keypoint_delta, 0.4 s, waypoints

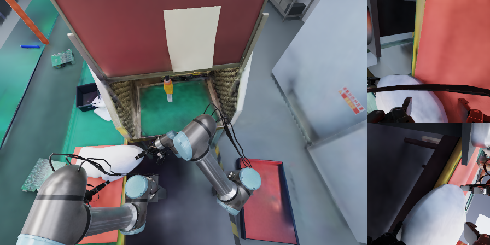R -330 1066 290, -83 44 -35, -23 -83 -50, 88. L -528 1070 111, 44 67 60, -71 67 -22, 70. Camera 1081, -1 88 47, 100 1 0

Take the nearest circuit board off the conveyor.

R562463525499500499499500499 L460385504465518473497544468
